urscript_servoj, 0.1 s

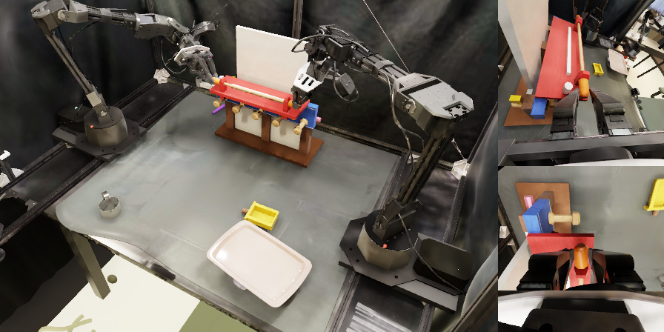R joints -33 -6 5 8 78 147, 174 -132 255, 1 25 -97, -100 -1 -1, 18. L joints 56 -16 35 -67 63 73, 173 143 247, -20 -86 -47, -92 0 39, 17. Camera -682 -461 855, 64 36 -68, 49 -87 0
servoj([-0.5706, -0.1067, 0.0898, 0.1375, 1.3655, 2.5629]) # right
rq_move(180) # right
servoj([0.9792, -0.2839, 0.6158, -1.1726, 1.0937, 1.2665]) # left
rq_move(182) # left

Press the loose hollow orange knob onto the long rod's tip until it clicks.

servoj([-0.5727, -0.1083, 0.0922, 0.1301, 1.3681, 2.5624]) # right
rq_move(255) # right
servoj([0.9814, -0.2830, 0.6159, -1.1747, 1.0969, 1.2724]) # left
rq_move(255) # left
